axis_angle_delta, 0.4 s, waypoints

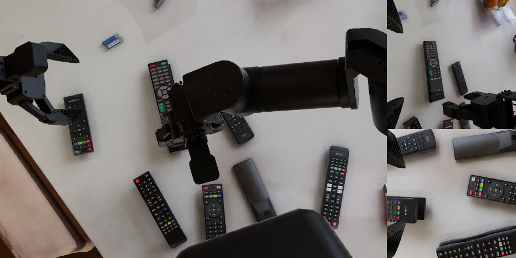R 333 -7 94, -4 0 -100, 1 100 0, 81. L 471 166 212, -8 -67 -74, -99 13 -1, 95. Camera 166 35 1224, 16 -5 -99, -28 -96 0

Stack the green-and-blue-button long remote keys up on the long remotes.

right position: -13.0 -9.1 1.3; rotation: 0.03 0.37 0.93 6.4; gripper: 9.5
left gripper: 9.4
